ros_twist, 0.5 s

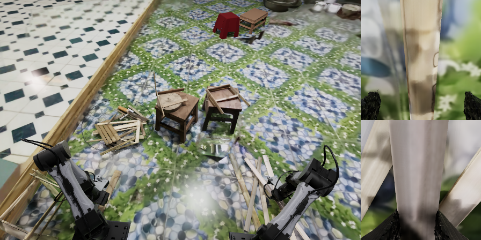R 287 -576 -249, -1 2 -100, 48 -88 -2, 31. L 170 459 -219, 0 1 -100, -13 -99 -1, 77. Camera -87 15 843, 65 2 -76, 8 -100 3

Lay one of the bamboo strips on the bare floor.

right_twist: {linear: {x: 0.002, y: -0.001, z: 0.000}, angular: {x: 0.00, y: 0.00, z: 0.00}}
right_gripper: {position: 0.018}
left_twist: {linear: {x: 0.000, y: 0.000, z: 0.000}, angular: {x: 0.00, y: 0.00, z: 0.00}}
left_gripper: {position: 0.076}
